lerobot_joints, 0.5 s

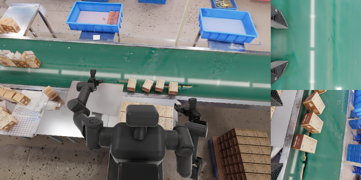R joints 25 -12 -31 -155 -3 71 42, 378 -328 209, 79 22 -58, 27 -96 0, 108. L joints -48 38 -47 -48 57 31 0, 654 422 9, 68 -1 -74, -1 -100 0, 71. Camera -185 15 1343, 49 2 -87, 7 -100 1
{"right_j1.pos": 24.6, "right_j2.pos": -12.1, "right_j3.pos": -30.6, "right_j4.pos": -154.6, "right_j5.pos": -2.8, "right_j6.pos": 70.8, "right_j7.pos": 41.7, "right_grip.pos": 100, "left_j1.pos": -47.5, "left_j2.pos": 38.1, "left_j3.pos": -46.9, "left_j4.pos": -47.6, "left_j5.pos": 56.6, "left_j6.pos": 31.4, "left_j7.pos": -0.5, "left_grip.pos": 65}

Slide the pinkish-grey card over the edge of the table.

{"right_j1.pos": 24.6, "right_j2.pos": -12.1, "right_j3.pos": -30.6, "right_j4.pos": -154.6, "right_j5.pos": -2.8, "right_j6.pos": 70.8, "right_j7.pos": 41.7, "right_grip.pos": 100, "left_j1.pos": -37.1, "left_j2.pos": 46.6, "left_j3.pos": -42.9, "left_j4.pos": -64.5, "left_j5.pos": 64.0, "left_j6.pos": 32.5, "left_j7.pos": 8.6, "left_grip.pos": 65}
